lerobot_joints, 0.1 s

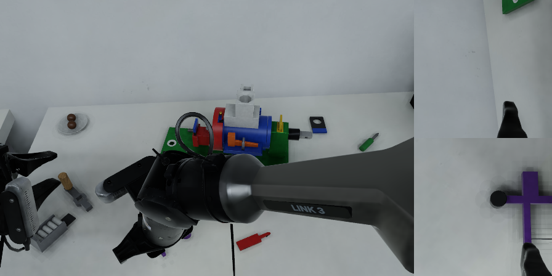R joints 64 122 -87 -13 41 33, 251 118 59, 26 22 -94, 61 -80 -2, 21. L joints 34 102 -29 76 -63 60, 346 303 114, 80 -49 -36, -36 10 -93, 43. Camera -12 20 547, 69 4 -72, 0 -100 -5
{"right_j1.pos": 63.8, "right_j2.pos": 122.3, "right_j3.pos": -86.6, "right_j4.pos": -13.2, "right_j5.pos": 40.9, "right_j6.pos": 33.2, "right_grip.pos": 21, "left_j1.pos": 34.4, "left_j2.pos": 102.4, "left_j3.pos": -28.8, "left_j4.pos": 75.6, "left_j5.pos": -62.5, "left_j6.pos": 60.0, "left_grip.pos": 43}

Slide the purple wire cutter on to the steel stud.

{"right_j1.pos": 63.7, "right_j2.pos": 122.5, "right_j3.pos": -86.8, "right_j4.pos": -12.3, "right_j5.pos": 39.5, "right_j6.pos": 32.5, "right_grip.pos": 22, "left_j1.pos": 34.4, "left_j2.pos": 102.4, "left_j3.pos": -28.8, "left_j4.pos": 75.6, "left_j5.pos": -62.5, "left_j6.pos": 60.0, "left_grip.pos": 44}
